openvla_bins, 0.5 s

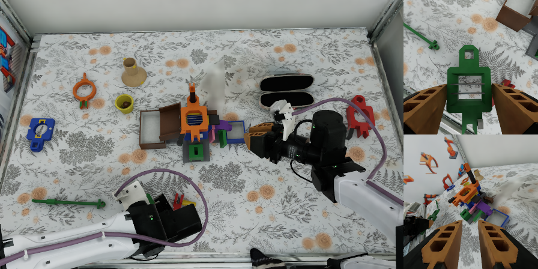R 119 0 770, -83 -26 49, 55 -46 69, 24. L -140 192 776, -25 -4 97, 84 -50 20, 68. Camera 845, -1 -42 -91

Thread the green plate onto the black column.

128 128 128 128 128 128 65 128 125 127 128 129 129 153
